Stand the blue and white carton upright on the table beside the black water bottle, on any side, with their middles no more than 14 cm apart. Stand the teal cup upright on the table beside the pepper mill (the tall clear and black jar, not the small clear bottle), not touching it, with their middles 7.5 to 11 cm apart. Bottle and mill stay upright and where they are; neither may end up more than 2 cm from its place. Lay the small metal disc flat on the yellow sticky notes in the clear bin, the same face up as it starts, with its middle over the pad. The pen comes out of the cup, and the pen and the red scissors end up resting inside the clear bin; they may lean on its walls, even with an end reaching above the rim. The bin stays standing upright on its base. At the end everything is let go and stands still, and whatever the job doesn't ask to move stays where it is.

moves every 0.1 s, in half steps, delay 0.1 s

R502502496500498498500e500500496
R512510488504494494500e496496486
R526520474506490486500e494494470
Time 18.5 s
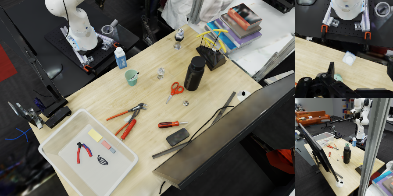C562 R458654454474596513555504583088e374589506

R542536456510482476500e490490450
R556552442514476468500e488486430
R566570432514470464500e488484414
R574584426514466460500e492484400
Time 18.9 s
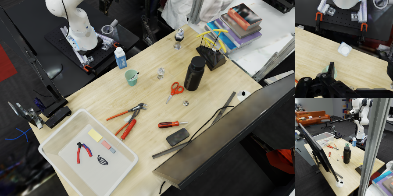C562 R465659447487598517548491588088e373588498

R582598424512462458500e498486390
R584612424510462456500e504488386
R582624428506462456500e512490384
R576632432502464458500e520494386
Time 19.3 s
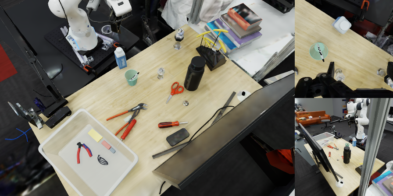C562 R478674435506597523528476593088e374586483

R566638436496466460500e526498390
R554640442492468462500e534500398
R542638446486470466500e538502408
R528632450482472470500e542504418
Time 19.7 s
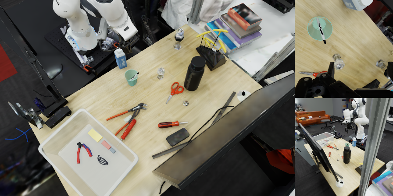C562 R487695425522595524509474596088e378585468

R516622452478474474500e544504426
R506610456476476478500e544504438
R496596458474478482500e542504448
R490580462474480484500e538504458
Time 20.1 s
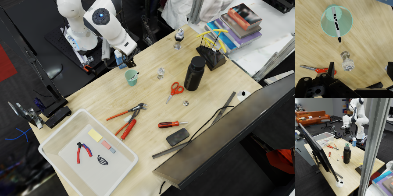C562 R488713419531594517497483599088e384585458

R488562468476482488500e532504468
R490546474480486490500e526502476
R494530480484488494500e518502484
R498516486488492496500e510502490
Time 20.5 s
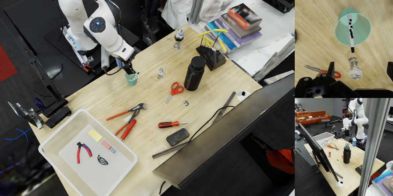C562 R486721415534593511490492599088e388586454

R500506492492494496500
R502502494494496496500
R502500496496496496500
R502500496496496496500
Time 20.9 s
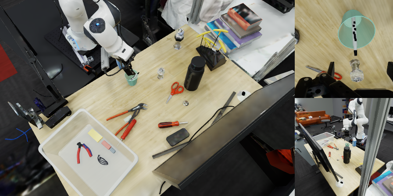C562 R486722414534594509489495599088e390586453

hold
hold
hold
hold
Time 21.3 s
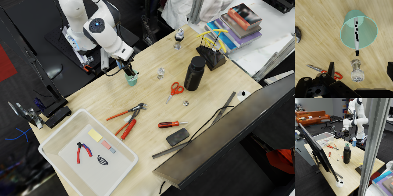C562 R486722414535593508487496599088e390586452

R502498502
R502498502
hold
hold
hold
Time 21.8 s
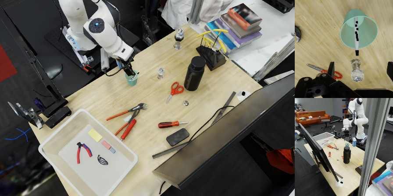C562 R486722414535593508487497599088e389586452

hold
hold
hold
hold
R502514500502496500460
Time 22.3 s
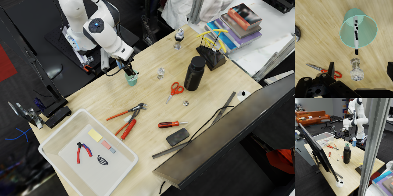C562 R486722414536593508487496599088e389587451

R506528500502490500460
R512542500504486498460
R518546496506484498460
R522540492504490498469
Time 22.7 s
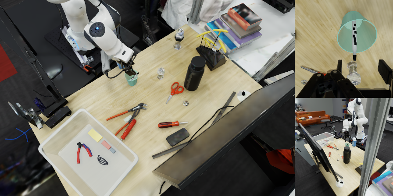C562 R486728416535593512480494598054e391588447

R526534490502494498479
R528526488500498498489
R526520486
R524512484
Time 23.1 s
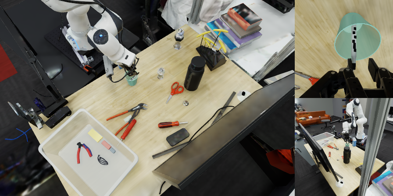C562 R487734417534593515477493597033e396591440

R520506480
R518498478
R516494478
R516490476498504496467
